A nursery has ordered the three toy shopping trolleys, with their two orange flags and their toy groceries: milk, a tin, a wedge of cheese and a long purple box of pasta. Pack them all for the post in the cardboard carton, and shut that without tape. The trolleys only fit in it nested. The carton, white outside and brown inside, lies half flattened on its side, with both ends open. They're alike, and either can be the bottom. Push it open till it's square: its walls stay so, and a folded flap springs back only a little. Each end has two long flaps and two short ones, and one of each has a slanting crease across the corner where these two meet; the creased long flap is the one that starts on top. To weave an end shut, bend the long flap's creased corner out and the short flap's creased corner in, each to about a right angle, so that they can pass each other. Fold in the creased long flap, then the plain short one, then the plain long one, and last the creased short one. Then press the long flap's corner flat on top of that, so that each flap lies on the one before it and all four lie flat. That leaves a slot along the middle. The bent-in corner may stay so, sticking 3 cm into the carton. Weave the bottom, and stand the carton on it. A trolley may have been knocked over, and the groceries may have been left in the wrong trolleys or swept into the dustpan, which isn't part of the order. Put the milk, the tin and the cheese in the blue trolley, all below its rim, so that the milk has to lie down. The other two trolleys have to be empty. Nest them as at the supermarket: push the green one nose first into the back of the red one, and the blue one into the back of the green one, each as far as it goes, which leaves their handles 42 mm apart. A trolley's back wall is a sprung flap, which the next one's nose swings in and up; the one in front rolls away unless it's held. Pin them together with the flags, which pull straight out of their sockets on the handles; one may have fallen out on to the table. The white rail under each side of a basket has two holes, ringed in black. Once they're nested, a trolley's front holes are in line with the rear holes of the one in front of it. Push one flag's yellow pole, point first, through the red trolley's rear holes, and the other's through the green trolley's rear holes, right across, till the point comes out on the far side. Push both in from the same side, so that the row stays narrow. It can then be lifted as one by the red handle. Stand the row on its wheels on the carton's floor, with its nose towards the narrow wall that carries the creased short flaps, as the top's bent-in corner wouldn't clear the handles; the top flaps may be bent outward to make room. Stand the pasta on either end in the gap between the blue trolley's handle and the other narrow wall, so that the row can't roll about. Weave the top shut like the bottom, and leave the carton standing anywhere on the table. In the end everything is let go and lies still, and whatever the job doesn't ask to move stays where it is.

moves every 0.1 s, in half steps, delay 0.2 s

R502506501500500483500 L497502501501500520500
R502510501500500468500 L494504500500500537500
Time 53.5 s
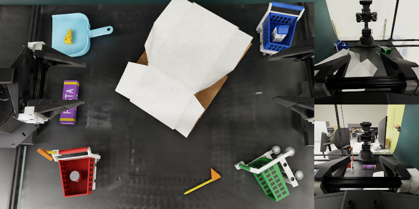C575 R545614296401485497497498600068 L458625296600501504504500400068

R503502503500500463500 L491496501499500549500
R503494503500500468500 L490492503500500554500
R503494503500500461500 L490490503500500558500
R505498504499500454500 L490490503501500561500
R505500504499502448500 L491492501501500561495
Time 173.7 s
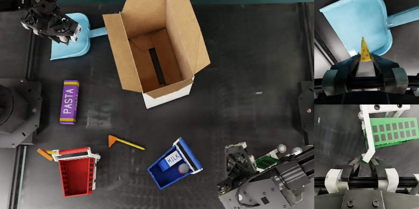C575 R553681259537586536526527407011 L426681346497600501591503460022

R485458479512522550490 L555422401500570500490
R487460480509524551490 L547424400500568500490
R485458479507524552490 L542426401501566498490
R484460481505524552490 L545434404501558498490
R486462481506524550490 L551438406500552500490
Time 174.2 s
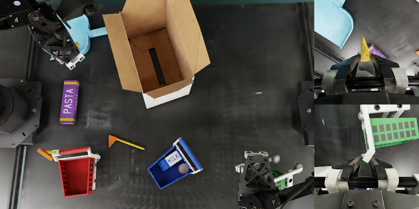C575 R551674255513591540497540409011 L435666326498600503563503422022

R485466483505526547490 L565448403500542500490
R485468483505526547490 L578454402500536500504
R484472485505526547490 L588468395500526500490
R482474486507526548490 L592478389499520502493
R481476488507526548490 L592484384497514501493
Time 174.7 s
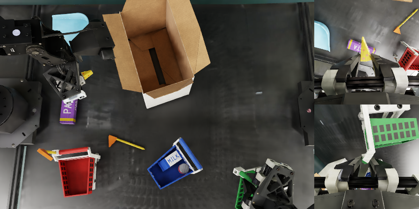C575 R548669252489588546460538417011 L451654301500600503534503406022

R481478488507524548490 L588490383495510502493
R480486490508524549490 L589496387490502503490
R478490489511524548490 L591502388485498505490
R477494487511524548490 L594510396481490505490
R476492486509522551490 L599514400475486507504
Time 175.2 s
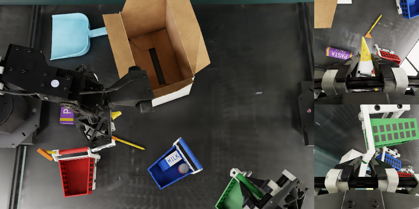C575 R545666251471579555433524430011 L467652278498600498530499405022

R474490479506520554490 L604522408471482508500
R474486474505516556490 L607526412470480510490
R474484468501512556490 L603532416470480511490
R476482464498510558490 L597536420470482511490
R482484471497506540490 L566542445478488506490
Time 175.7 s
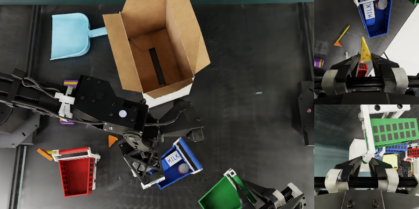C575 R541666248455560566417499444011 L489658259493597478544483412022

R487486480498500521490 L539550468486492503504
R488488487496498509490 L520530487494496500500
R489488489497498507490 L513512494496498499490
R490488487495498507490 L505502498
R489488489495500507490 L505498498
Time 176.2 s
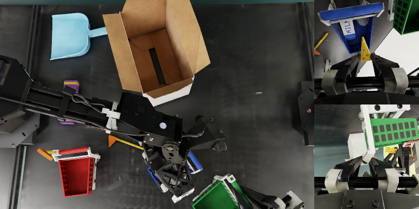C575 R540665246448553567417487446011 L497666252490594468550477417022

R493492491 L504498500
R496494494 L504498500
L504498500
L504498501
L504498500501500498504
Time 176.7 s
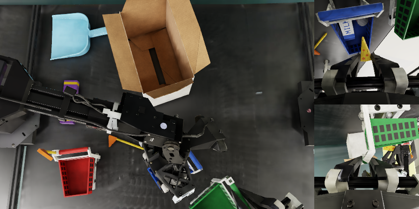C575 R539664245447553566417484446011 L497666251490594468551477417022

L502498501501500498490
L502498501501500498493
L502498501501500498493
L501498503500500500493
hold
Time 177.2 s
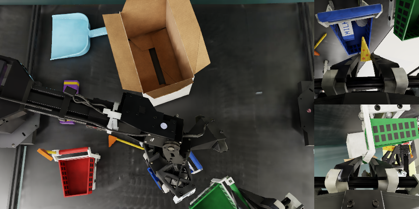C575 R539664245446553566417484446011 L498666251491594468550476417022

L499510502
L497522501
L497530503
L492536503
L492530503
L492526503
L492526503
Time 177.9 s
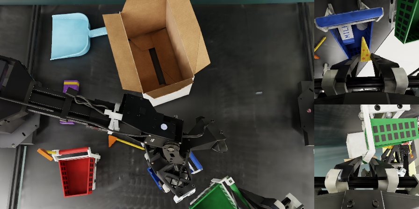C575 R539664245446553566417484446011 L498669251492594468550475417022

L493522501
L493524501
L491526501
L491522501
L491516501
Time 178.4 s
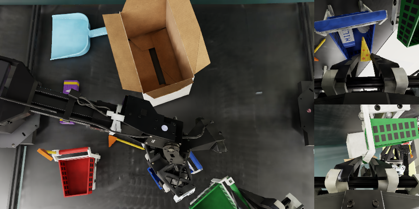C575 R539664245446553566417484446011 L498672251492594468550475417022

L491512501
L491512501
L491512501
L491512501501502503514
L494510500499500502507
L497504501
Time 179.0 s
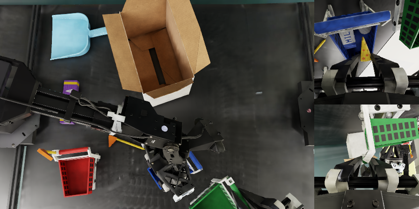C575 R539664245446553566417484446011 L498674251492594468550476417025

hold
hold
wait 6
R475500488 L502468505
R451500476 L502440512
R437500470502502501490 L507416514
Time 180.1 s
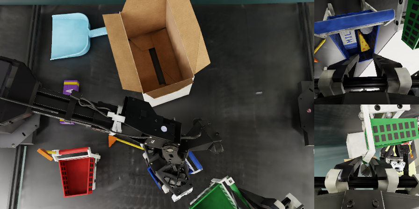C575 R538664244446553566418483446011 L497674252490594467550476417029

R425500472502506501490 L498400514503500493500
R423498471502506501490 L486398518505502487500
R429498473 L480404513505502487500
R430496476500506500490 L464416514509504484500
R429496473 L448430516511506483500
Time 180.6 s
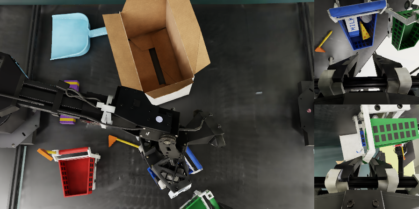C575 R524665236447552567417484447011 L495659255492595470548477415029

R428494475 L439434517511506483500
R427492477501504503490 L432444507514508482500
R427492479501506503490 L424454502516510483500
R433490484 L430462498515508484500
R437490501 L428472490517508485500
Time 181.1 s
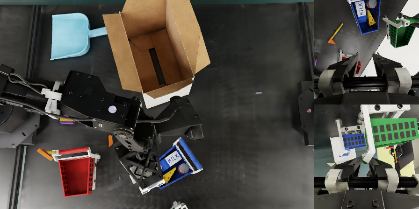C575 R510666228449552569415485449011 L482647259501598479542480411029

R438490516 L425480487521508485500
R443490522 L431484485519508486500
R446490537 L428490480519510484500
R449488546 L427496477521510480500
R451490551499502502490 L428498475521510480500
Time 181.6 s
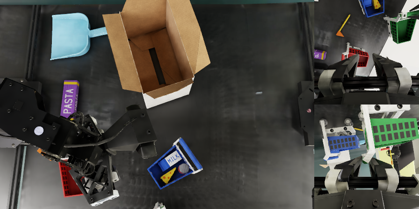C575 R499667230450551570415485450011 L466643257511599492535488407029

R450490566 L430504472521512476500
R449494574 L429512473522514472500
R458490567 L443512477519512475500
R457484569 L453522472516512476500
R454476572 L461532467515512474500
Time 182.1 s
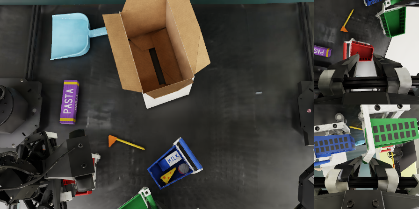C575 R490670241451551570414486451011 L449644251527596504525497403029

R459474565 L470530468512512477500
R472474549 L477540461509512482500
R485472531 L485552457509508484500
R495472513 L488556456510506487500
R498472510 L486562455511508489500
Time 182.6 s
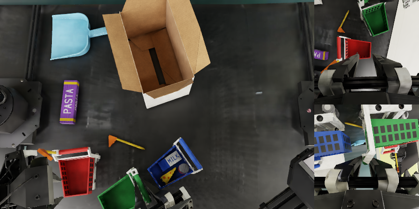C575 R483671250451551571414486451011 L442652243543590508520499402029

R498472510 L488558461510508491500
R496476509 L489556468509508493500
R496482509 L491548475509506495500
R498492506 L495534481506504496500
R500496500 L500528496505502498500
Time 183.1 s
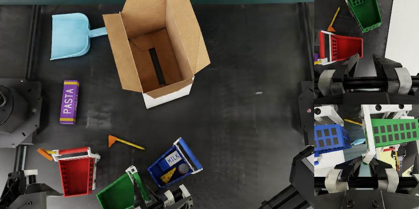C575 R483668251451551570414485451011 L440661236547588509516502401029

L501526507
L502524512
L505524515
L507520514
L507520514
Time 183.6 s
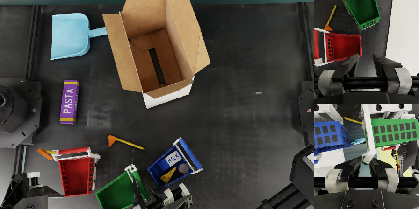C575 R483668251451551570414485451011 L439666237548587509514503401029

L507518514503500497500
L504514510
L503510508
L503504503
L504502501
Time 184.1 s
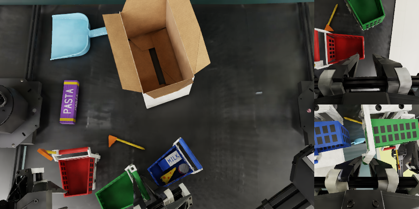C575 R483668251451551570414484451011 L439668239548587509514503401029

L505502504
L505502504
L504502501
hold
hold
